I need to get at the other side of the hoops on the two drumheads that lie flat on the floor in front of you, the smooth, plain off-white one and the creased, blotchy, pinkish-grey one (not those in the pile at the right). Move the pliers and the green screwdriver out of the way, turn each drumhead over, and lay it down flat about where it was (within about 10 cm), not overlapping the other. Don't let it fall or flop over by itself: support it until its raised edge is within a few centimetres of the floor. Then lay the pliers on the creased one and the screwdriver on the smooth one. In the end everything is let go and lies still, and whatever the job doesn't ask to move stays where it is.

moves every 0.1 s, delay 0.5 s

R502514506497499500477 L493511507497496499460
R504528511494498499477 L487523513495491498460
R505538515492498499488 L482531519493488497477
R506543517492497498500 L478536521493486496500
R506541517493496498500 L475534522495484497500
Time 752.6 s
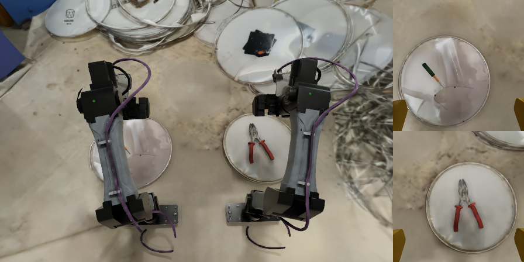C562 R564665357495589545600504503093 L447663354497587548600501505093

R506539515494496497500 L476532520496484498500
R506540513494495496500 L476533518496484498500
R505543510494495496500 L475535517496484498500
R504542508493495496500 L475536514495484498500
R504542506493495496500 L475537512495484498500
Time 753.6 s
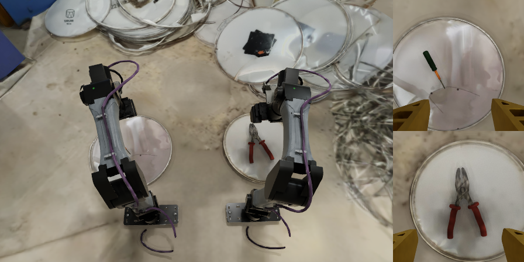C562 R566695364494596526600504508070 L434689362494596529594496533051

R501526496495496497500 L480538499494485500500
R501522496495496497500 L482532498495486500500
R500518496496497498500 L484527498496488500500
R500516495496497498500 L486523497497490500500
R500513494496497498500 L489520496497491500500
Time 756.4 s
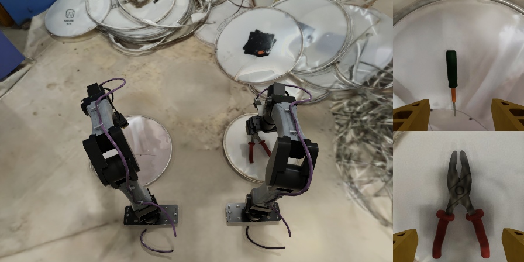C562 R567717363496599514599502514070 L421719362492599510575499566051

R499501497 L498504496
R500501497 L499501498
R500501497
R500501497
R500501497
R500501497
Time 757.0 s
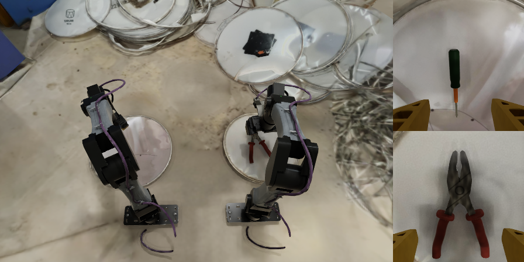C562 R567717363496599514599502514070 L420721361492599508574500567051

R500501497
R500501497
R500501497
R500501498
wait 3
R500507505 L497513499
R500514511 L493526499
R500520518 L494533499
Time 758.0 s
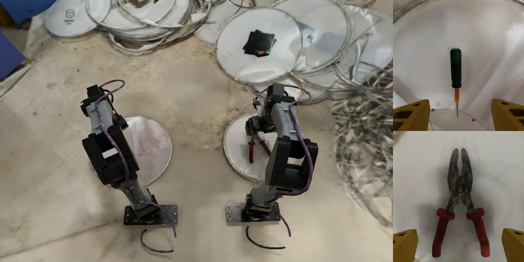C562 R567717363496599513599502515070 L420721361492599508574501568051

R500520523 L495534502
R500521522505501499500 L498528506
R501521519507501499500 L498524507
R502514515507501499500 L498515507
R502513513506502499500 L499513506
R502512513506502499500 L499511505
R501512512506502499500 L500511504
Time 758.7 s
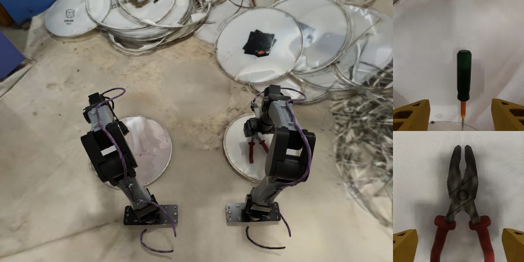C562 R566725364495600506599503516070 L419731358493600506572501569051

R501512510505502499500 L501511502
R502509511505502499500 L501510502
R501508511505502499500 L501509502
R501508510505502500500 L501509502
R501508509505502500500 L502509501
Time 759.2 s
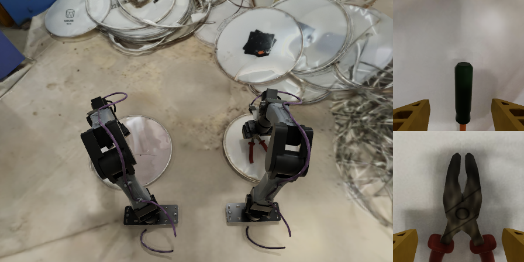C562 R566732365496600508599503516070 L418737360492599508572501569051

R501505510505501500500 L502507501
R501504510505502500500 L502507501
R501504510504502500500 L502507501
R501503509504502500500 L502507501
R501502508504502500500 L502507501
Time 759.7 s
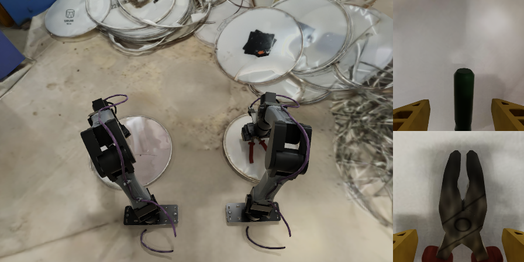C562 R566736365496600508599503516070 L418739360492599508572500569051

R501501508504501500500 L502507501
R501501508504502500500 L502507501
R501501508504502500500 L502507501
R501501508504502500500 L502507501
R501501508504502500500 L502507501
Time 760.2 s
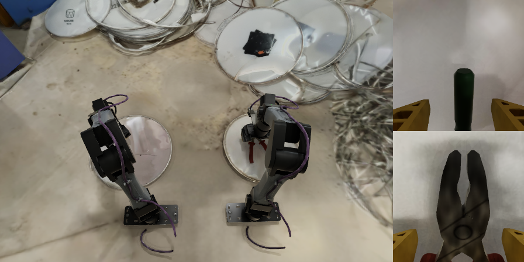C562 R566738365496600509599502516070 L418739360492599508572500569051

R501501508504502500500 L502507501
R501502508504501500500 L502507501499501500460
R501504508504501500500 L502507501499501500460
R501505508504501500500 L502507500499501499469
R501507508504501500500 L502507498498501499485
R501507508504501500460 L503507498498501499486
R501506508504501500460 L503507499498502499486
R498506506503501501460 L503507499
R498506504502501501462 L503507499
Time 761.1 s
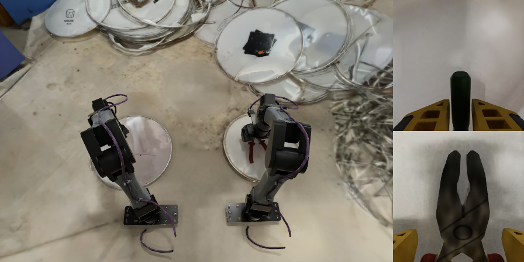C562 R566738365496600509599502516070 L418739360491599509572501569015

R498506504502501501463 L503507499
R498506504502501502463 L503507499
R498506504 L503507499
R498506504 L503507499
R498506504 L503507498
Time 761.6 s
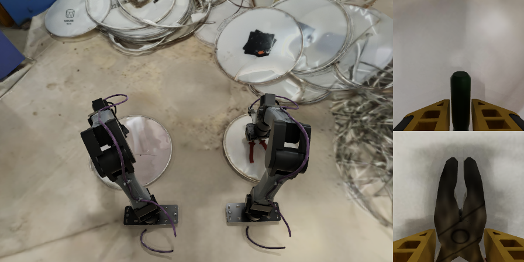C562 R567738366498599511599500516038 L418739360491599509572501569015

R498506504 L503507499
R498506504 L503507499
R498506504 L503507499
R498506504 L503507499
R498506504 L503507499
R498506504 L503507498
R498506504 L503507499
R498506504 L503507499
R498506504 L503507499
R499490504 L503492499
R500474504 L504477500
R514459500503504501490 L515462506500503500490
R529444497506507500490 L526447514502503500490
R540445494509509499490 L537451517503504501490
R544454491510509498490 L543457517504504500490
R540466488508507499490 L543468512503503500490
R526475493506503499490 L530476506
R525477491506503499490 L530476506503500500490
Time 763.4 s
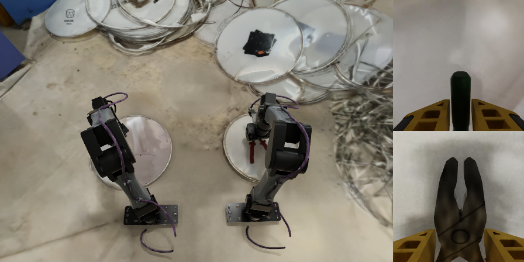C562 R568735365498600509599501514038 L419736361491599508573501569015

R528476489508504498490 L532475509504500500490
R535475484508506498490 L540473511505502501490
R527478487507505498490 L532474509505502500490
R523482485506504499490 L532474507504501500490
R523484481506504499490 L533475506504500500490
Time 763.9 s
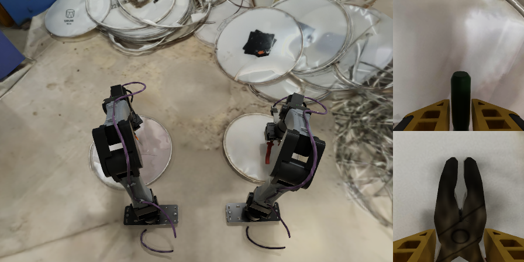C562 R585727360501599513600499500038 L433729368492599510577500563015

R528483475506506498490 L540476506504501500490
R523483481506505498490 L534477505504502500490
R520484482506504498490 L532478502503501500490
R521486479505504498490 L533479501503500500490
R525487472505506498490 L539481500503501500490
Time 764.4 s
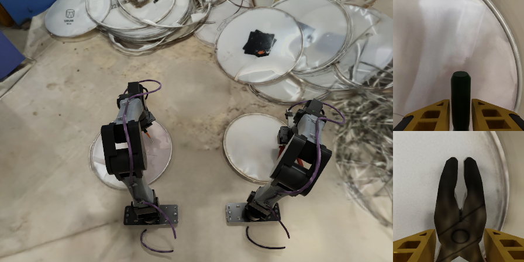C562 R597724353505599515600497491038 L446728371492599512579499561015

R520486479505504497490 L533482500502502499490
R517487479505503498490 L532484498
R517488476505504498490 L533486496501501499490
R521490469504506498490 L539489494
R516489476504505498490 L534489494500502500490
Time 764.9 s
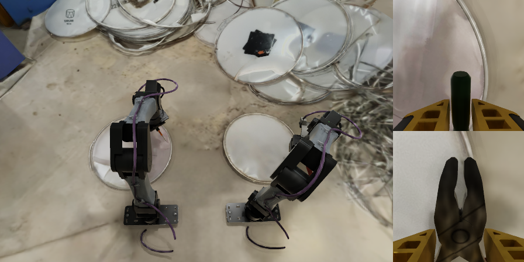C562 R609724341507599514598496479038 L462727373493599514582498557015

R513490477504504498490 L531492493499501500490
R512492474504504498490 L531495491498501501490
R514495466503506499490 L536498489497501502490
R512493474504505498490 L530498489497501502490
R510494476504504498490 L527500488497501502490
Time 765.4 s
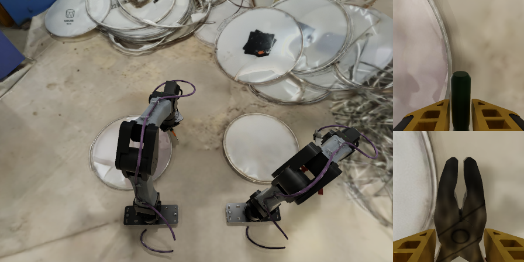C562 R617726328508599512595497469038 L477727372495599515585496553015

R508498474504504500490 L525501487497500502490
R509500470504505500490 L526503486497501503490
R508507471503506500490 L527510485496502502490
R505514478503504501490 L522513488497501502490
R504515487503502500490 L515512492
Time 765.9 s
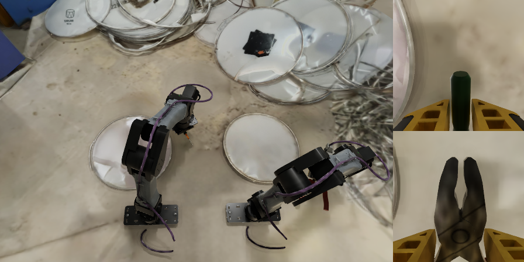C562 R621727317507599510592498461038 L488728370496599514587497550015

R507514494504501498490 L510514495
R510511499504500496490 L506514497
R511510501504500496490 L504515497
R511505503504500496490 L503510498
R510503503505500496490 L504507498
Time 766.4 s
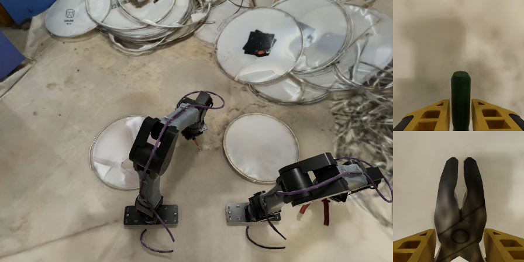C562 R622732304503600508588501453038 L497733365494599510588500548015

R509503503505500496490 L504506499
R508502503504500496490 L503506498
R507503503504500497490 L503508497
R508503504504500497490 L502509497
R508503504504500497490 L502508497
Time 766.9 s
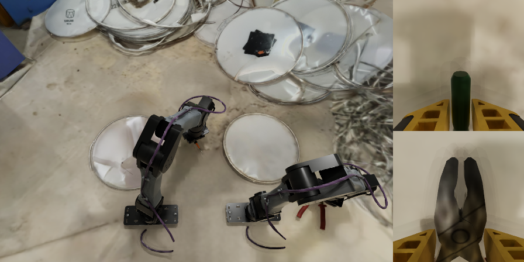C562 R622738302502600508588502453038 L499738364494599509587501549015

R507503504504500497490 L502508497
R506503504504500497490 L502505497
R506503504504500497490 L503503497
R506503504504500497490 L503503498
R506503504504500497490 L503504497
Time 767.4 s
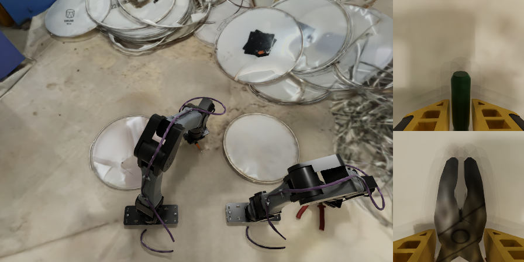C562 R622741302502600508588502453038 L499741364494599510587500549015

R506503504504500497490 L502504497
R506503504504500497490 L502504497
R506503504504500497490 L503504497
R506503504504500498490 L503504497
R506503504504500497490 L503503497
R506503504504500497490 L502504497
R506503504504500498490 L502504497
R506503504504500498490 L503504497
R506503504504500497490 L503503497
R506503504504500497490 L503504497
R506503504504500498490 L503503497
R506503504504500497490 L502504497
R506503504504500497490 L503503497
R506503504504500497490 L503503497
R506503504504500497490 L503504497
R506503504504500497490 L502504497
R506503504504500498490 L503503497
R506503504504500497490 L503504497
R506503504504500497490 L503504497
R506503504504500498490 L503503497
R506503504504500498490 L503503497
R504501502504500497507 L501501498499501501507
R502499501504500497500 L500499499
R502498501504500498514 L501498499499501501514
R502497501504501498500 L501497499
R502496501503501498510 L501496499499501501510
R503494501503501498500 L501494499
R504493502503501498512 L501492499499501501512
R504491502503501498511 L501490499499501501511
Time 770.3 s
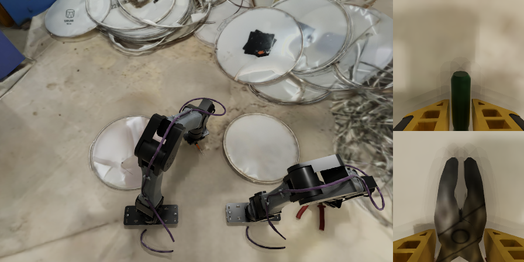C562 R622741302503600509588501453040 L499742364494599510587500549017

R504475502503500497506 L500475500499501501506
R505459503503500497500 L499460500
R511453515504498494500 L488453503500500499500
R517453527505496491500 L476450503501499498500
R514462535505494491500 L466452502501498497500
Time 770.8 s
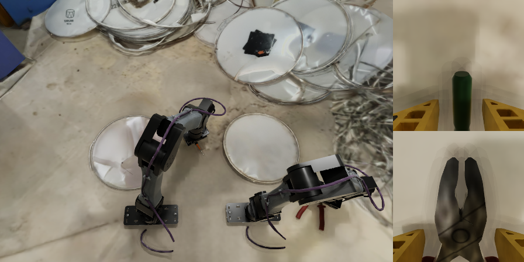C562 R622741302503600509588502453060 L499742364494599510587500549037

R510473542505494492530 L461460501501498496540
R512478545506494491530 L462469498501500495540
R515480547507495489515 L462475496501501494533
R518481536507498489500 L474483491499502495514
R519482538508498488500 L475484491500502495507
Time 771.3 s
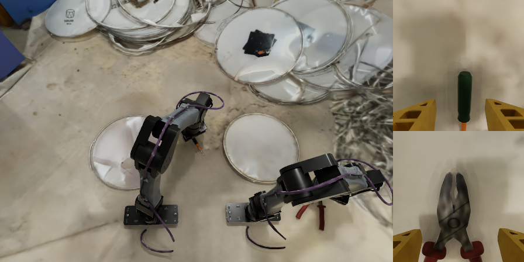C562 R625731306508599510590497456063 L495733367494599511585499552040

R519482543509497487500 L473485490502502494500
R519482552510495486500 L466483490503502494500
R518483542509497488500 L474482495504502494500
R517484541509498489500 L477482496506502495500
R515484544510498490500 L476485493506503495500
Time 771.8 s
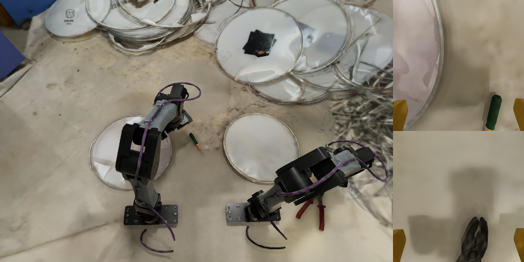C562 R623729320511598514594494467092 L478726369496599515581495559092

R512483553511496489500 L470485490507502494500
R513483544510497490500 L477484496508502495500
R512482544511498490500 L479484496509502496500
R510482547512498490500 L478486494510503496500
R506481554513496490500 L471486490510502496500
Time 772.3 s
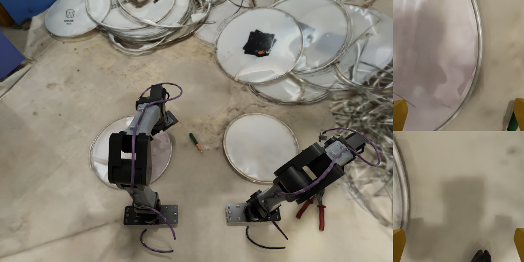C562 R623728335517596521596489475092 L463725364498599515578492562092

R507482545511497491500 L477486494509502497500
R506481544512498492500 L480486494510503498500
R504480547513498492500 L480488491511503498500
R499479554514496492500 L473488486512501498500
R502480546512497492500 L479486492511502499500
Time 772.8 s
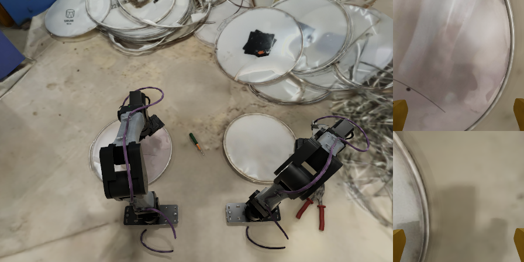C562 R620728347520594529597485481092 L450724360500598519574487566092

R501479545513498493500 L482487492512503500500
R499478547513498493500 L481489489512504501500
R493478553515496493500 L475491482512502501500
R497478545513497494500 L481489490511502501500
R496478544514498494500 L484489491512504503500
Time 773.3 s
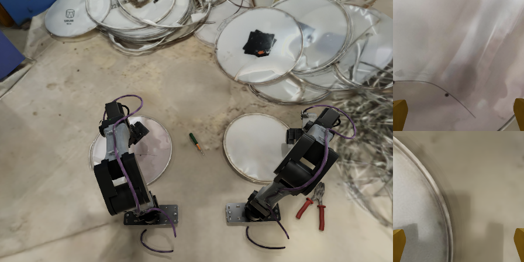C562 R614727361520591537598483488092 L437724352499597524569483571092

R493478545514498495500 L484491487512504504500
R486477552516496495500 L478492480513501505500
R491478544514497496500 L484490488512502504500
R491476544515498496500 L487491491511504505500
R488476545515498497500 L488492491511504506500
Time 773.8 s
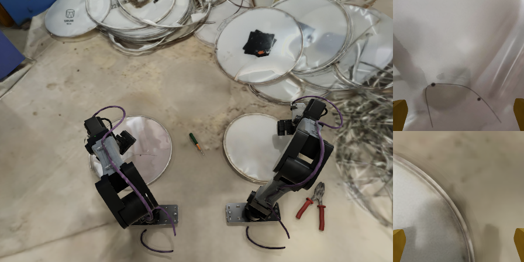C562 R606727373519588544598482495092 L426724343496595531565479573092

R481475550516496497500 L486493484511503507500
R486476543515497497500 L489491491510503506500
R485476541515498498500 L492490496510505507500
R483475542516498498500 L493491498510505507500
R475476546516496499500 L493492493510504507500
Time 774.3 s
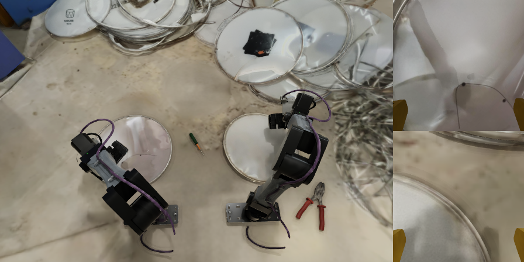C562 R598727382516585551598481500092 L419726333491593535561477576092

R481476540515497499500 L494490497509504506500
R481476539515497499500 L496489502508505506500
R479474540516497500500 L497489505508505506500
R471475543517496501500 L497490503507504505500
R476475538515497500500 L497490505507504505500
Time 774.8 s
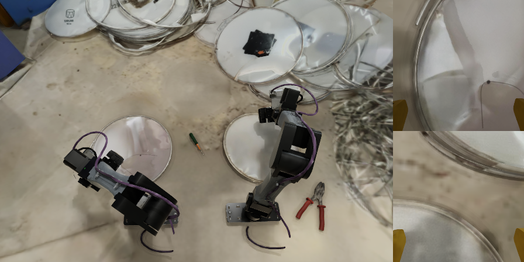C562 R587726391512581558598482506092 L415728325486591539559477577092

R476474537516497501500 L498489507507505504500
R474472537516497502500 L499489509507505504500
R467473539517496502500 L500488509507504504500
R474474535515497502500 L500489509506504504500
R473474534515498502500 L500489509506504503500
